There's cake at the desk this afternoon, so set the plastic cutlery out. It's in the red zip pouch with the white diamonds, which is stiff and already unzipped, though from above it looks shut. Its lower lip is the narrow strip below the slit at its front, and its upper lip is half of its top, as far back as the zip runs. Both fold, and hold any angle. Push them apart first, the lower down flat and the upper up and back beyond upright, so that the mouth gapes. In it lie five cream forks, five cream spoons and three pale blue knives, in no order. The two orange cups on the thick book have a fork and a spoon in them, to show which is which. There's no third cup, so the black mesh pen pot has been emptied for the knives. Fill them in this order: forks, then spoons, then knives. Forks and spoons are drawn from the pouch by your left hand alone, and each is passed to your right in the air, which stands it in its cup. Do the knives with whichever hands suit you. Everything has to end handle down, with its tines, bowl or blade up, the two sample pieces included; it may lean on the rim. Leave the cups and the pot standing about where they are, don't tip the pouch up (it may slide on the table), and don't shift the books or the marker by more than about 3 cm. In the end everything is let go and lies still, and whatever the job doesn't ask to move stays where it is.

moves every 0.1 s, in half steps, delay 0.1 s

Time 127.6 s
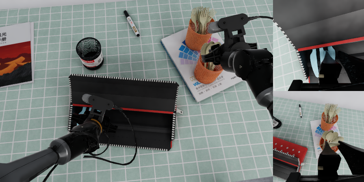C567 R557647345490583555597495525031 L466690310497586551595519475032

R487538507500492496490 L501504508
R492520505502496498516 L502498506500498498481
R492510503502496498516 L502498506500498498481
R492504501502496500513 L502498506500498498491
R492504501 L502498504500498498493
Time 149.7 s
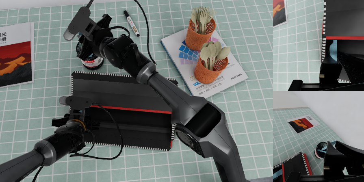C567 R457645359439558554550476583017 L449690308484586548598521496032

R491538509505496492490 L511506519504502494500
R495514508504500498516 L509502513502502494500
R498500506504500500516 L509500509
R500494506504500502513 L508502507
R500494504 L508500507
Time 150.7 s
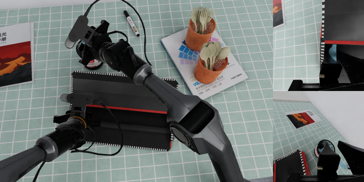C567 R456653360440560552546473584032 L450691311486586549598519495027

R545450461502502500522 L502500500500500500492
R556440452506502502522 L500498500500500500494
R561444445510500505511 L498488496492500499494
R563454441512500505500 L497480492484500501494
R565472435516500505500 L495468486476500502504
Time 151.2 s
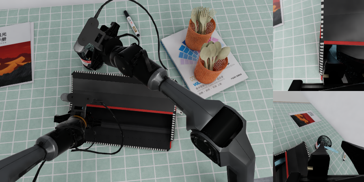C567 R466645351440559554547471584054 L451691311487587547598518495021

R568484431518500505500 L490462479472500504500
R568490427520498506500 L488454453468500503500
R566490425522498506500 L486450427463500505500
R566488425524498506500 L486448399463500505500
R564488423523496508500 L487446383464500503500
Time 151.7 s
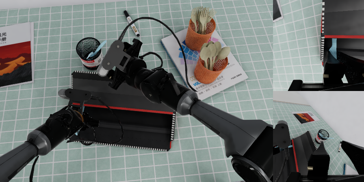C567 R481643337439551560548464580054 L449684303486595528598517491021

R564490423523496508500 L490424395472502502500
R564492423523494510500 L489406409478502502500
R564492423523494512500 L522400454489492491500
R562492423525494512500 L556404496498482478500
R566492423525496512500 L598420530503472464500
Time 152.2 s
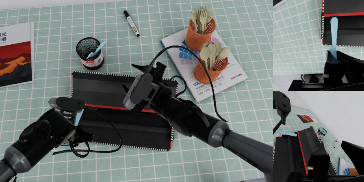C567 R495643322435538565548454575054 L451668288487598513599514490021

R566492423527496512500 L621434544501464458500
R566492425529498514500 L633448547496460456500
R564492427531498514500 L635452547494460455500
R562490433531498516500 L637450545490460453500
R559490436531500516500 L637448545488460453500
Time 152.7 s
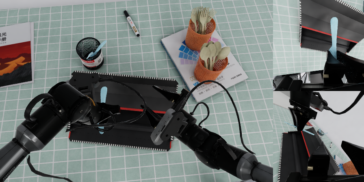C567 R509643306431519569551445566054 L476655300515598515597483515021

R548488446529500516500 L633448541486464453500
R538488455527500514500 L629450538486466455500
R527488468523500514500 L612454531487472461500
R522488474519500512500 L596458526489476465500
R516490481513500509500 L569468517490484475500
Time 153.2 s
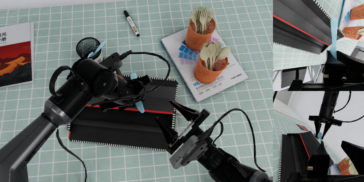C567 R518641297430499571558440556054 L502646310540591513582458539021

R511496485510498505500 L549474512493488481500
R505500490506498502500 L528484504497494490500
R500502494 L514488497498498494500
R496504496 L506490496
R496508498 L504490496
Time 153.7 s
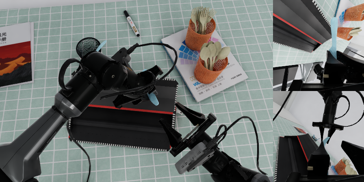C567 R520639296431491571561439551054 L509644312547587513575453547021

R496508498 L504492496
R496508498 L504492496
R498508498 L502492498
R498506498 L502492498
L500494498
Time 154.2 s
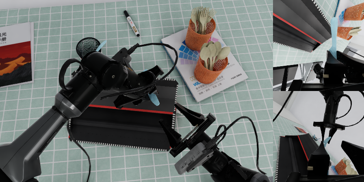C567 R520640295430492571560439552054 L510643312548587513575452547021

L500494498
L500494498
L500496500
hold
hold
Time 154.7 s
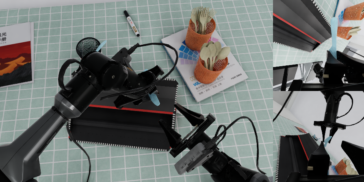C567 R519640295430492571560439552054 L510643312548587513574452546021

hold
R489498513498500502500
R478498528
R467492541498498504482
R458484547498498506482
R465484539500498506491
R474488530
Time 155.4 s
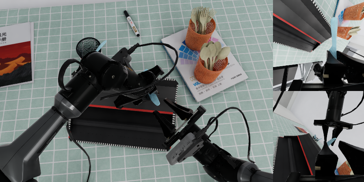C567 R514640301429493570559440554037 L510643312548587513574452546021

R487492517
R493490509
R498490504500500502463
R498492504500500502463
R498492504500500502479
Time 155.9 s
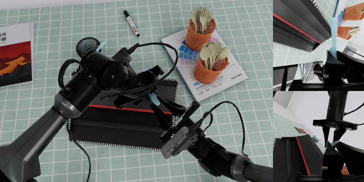C567 R512640304429493570559440554019 L510643312548587513574452546021

R500494504500500502483
R500494504500500502483
R498494502500500502483
R498496502 L482484495500500500514
R500496502 L463470491500500500510
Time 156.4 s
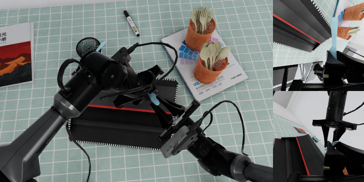C567 R511639304429493570559440554017 L510642312548587513574451546024

R491480511492500501490 L413484503512512505505
R482464521486500501490 L371512514523524512500
R456438547472500500490 L341542526532532521500
R434422567462498497490 L339552531540536521500
R417426584454500494490 L339552529542536523500
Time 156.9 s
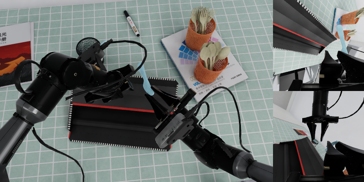C567 R506631310429498570560446559017 L489640314547586520580449531032

R407438591452500492490 L337550525542536525500
R396464596453500490490 L336548517540534529500
R388484599453502488490 L336548513539532533500
R384504601455502488490 L337550505537530537500
R382516599457500489490 L335550501535530539500
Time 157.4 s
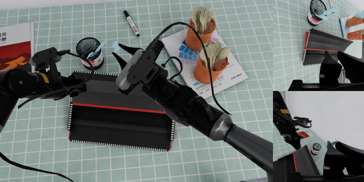C567 R486618330430521568559463572017 L455649318537586535592461499032

R386530593461498489490 L340550493531528541500
R389540587463498491490 L342550488529526544500
R406542573471496492490 L367544485523524540500
R421544560477498492490 L385538485517520537500
R447534542482498495490 L419530486510516527500
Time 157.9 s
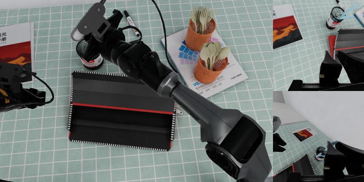C567 R463623350432541561558478579017 L424657317521585548597489477032

R466524529488500495490 L443524487504512520500
R483514515494498498490 L471518490501506510500
R494506506 L487514491
L497512492
L499512492
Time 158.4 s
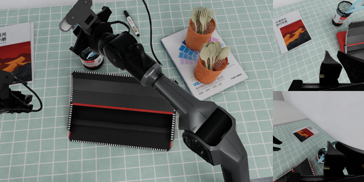C567 R457627354433546558558483580017 L415659317515584552596501471032

L499512492
L499512492
L498510494
L498506496
L500504498
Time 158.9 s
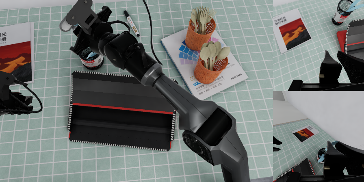C567 R457627354433546558557483580017 L414660316515585551596501471032

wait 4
R504506506494504504490
R505512512489508507490
R495544518488508503490
R484574521488504495490
R472594520493498487490
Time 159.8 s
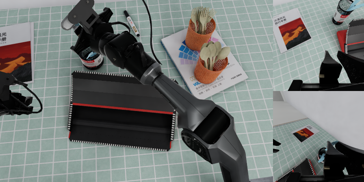C567 R457631356434548557559487579017 L414661316515585551596501471032

R467600517497492482490
R471584512500490480490
R477568508501490482490
R486544505501494488490
R490528503503496492490
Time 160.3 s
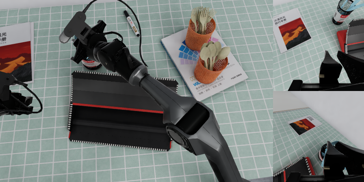C567 R451650359437558552553483583017 L414661316515585551596501471032

R494512502502498496516
R498502502502500498516
R498496500502500500512
R500496500
hold
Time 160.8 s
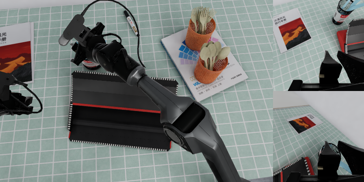C567 R451652359438559552552482583031 L414661315515585551596501471032

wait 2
R513482489
R524464478
R555436460502502502538
R580412450504506506538
R612416451505514512524
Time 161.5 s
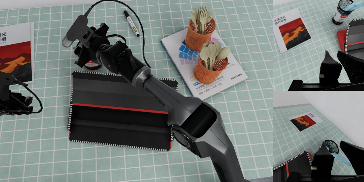C567 R456648354439561551552482584055 L414661315515585551596501471032

R634430458505520516505
R647450464503526518500
R653464466502528520500
R654468460502530522500
R652472458504532522500
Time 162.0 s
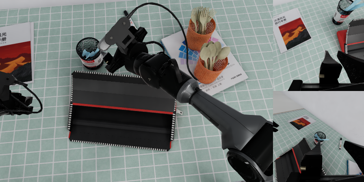C567 R484636344442555561564484575069 L414661315515585551596501471032

R648476454504532522500
R648480452504534522500
R650486450506534523500
R649490446508534523500
R645492445510536521500
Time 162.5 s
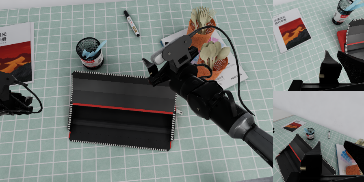C567 R515632333451546574581493558069 L414661315515585551596501471032

R641494447510536521500
R620496455509534519500
R603496464509530517500
R574498476507524513500
R553498484505518510500
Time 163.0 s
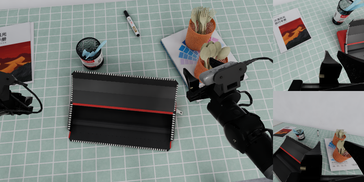C567 R540631324465536587593498538069 L414661315515585551596501471032

R529498492503510508500
R514498497502506506500
R506500498500504506500
R504500498
R504500498
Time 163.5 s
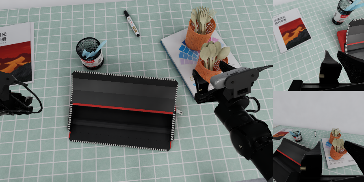C567 R544631323469534589594500533069 L414661315515585551596501471032

R504500498
hold
hold
hold
hold
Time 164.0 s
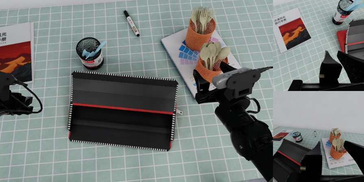C567 R545631322470533589595502532069 L414661315515585551596501471032

hold
hold
hold
hold
hold
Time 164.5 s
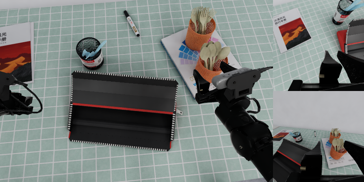C567 R545631322470533589595502532069 L414661315515585551596501471032

hold
hold
hold
hold
hold
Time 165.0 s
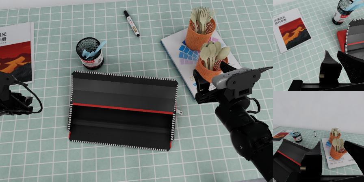C567 R545631322470533589595502532069 L414661315515585551596501471032

hold
hold
hold
hold
hold
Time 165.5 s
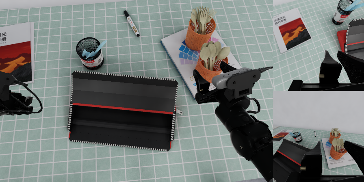C567 R545631322470533589595502532069 L414661315515585551596501471032

done
